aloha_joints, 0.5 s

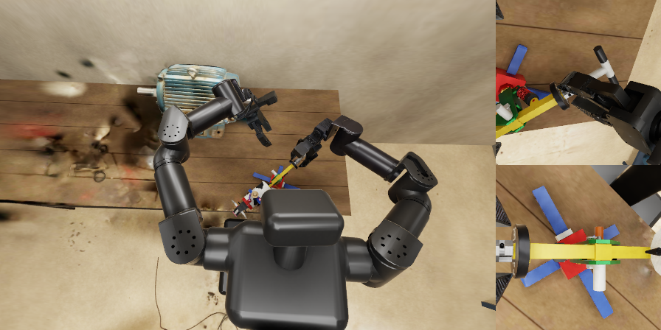R joints -65 -45 82 -94 3 0 79, 385 -126 180, -24 20 -95, 70 71 -3, 45. L joints -86 28 -96 -72 56 38 -67, 450 14 266, -38 -59 -72, -89 1 46, 103. Camera 50 92 1179, 29 2 -96, 8 -100 0
[-1.497, 0.489, -1.684, -1.251, 0.975, 0.669, -1.164, 1.00, -1.139, -0.782, 1.440, -1.632, 0.046, 0.004, 1.375, 0.43]

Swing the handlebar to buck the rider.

[-1.497, 0.489, -1.684, -1.251, 0.975, 0.669, -1.164, 1.00, -1.174, -0.805, 1.416, -1.651, 0.015, 0.004, 1.422, 0.46]
